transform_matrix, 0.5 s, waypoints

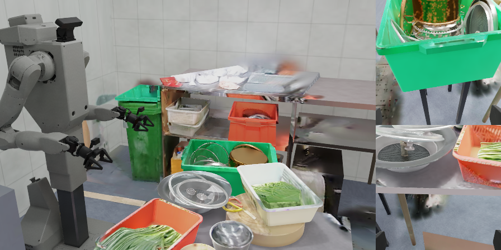R 445 -255 215, 93 -1 -37, 0 -100 2, 89. L 444 259 229, 93 2 -36, 2 -100 -2, 89. Base. Camera 1364 -1641 1010, -31 89 -34, 94 33 0
right matrix: 0.366 -0.005 0.931 0.445 0.020 -1.000 -0.013 -0.255 0.930 0.023 -0.366 0.215; gripper: 0.089
left matrix: 0.362 0.017 0.932 0.444 -0.009 -1.000 0.022 0.259 0.932 -0.016 -0.362 0.229; gripper: 0.089
base: 0.000 0.000 0.000

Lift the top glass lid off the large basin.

right matrix: 0.366 -0.005 0.931 0.445 0.020 -1.000 -0.013 -0.255 0.930 0.023 -0.366 0.221; gripper: 0.090
left matrix: 0.363 0.016 0.932 0.445 -0.009 -1.000 0.021 0.259 0.932 -0.016 -0.363 0.237
base: 0.002 0.000 0.001
